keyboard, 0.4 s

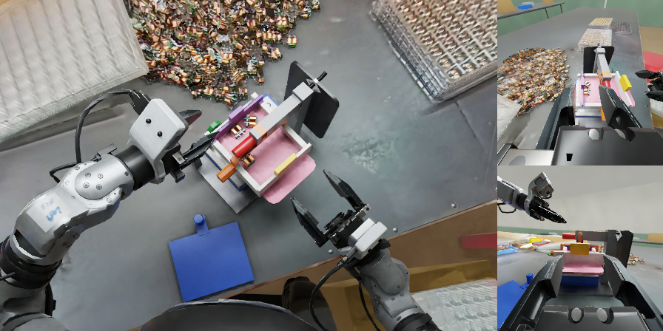R 95 586 136, -64 -28 71, 75 -5 66, 58. L -61 514 209, 67 39 63, 67 5 -74, 33. Camera 718, 0 96 28, 100 0 0

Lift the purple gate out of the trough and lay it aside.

R> a15 r2 w13 i1 q1 j2 x1 L> d18 f20 w17 k2 j2
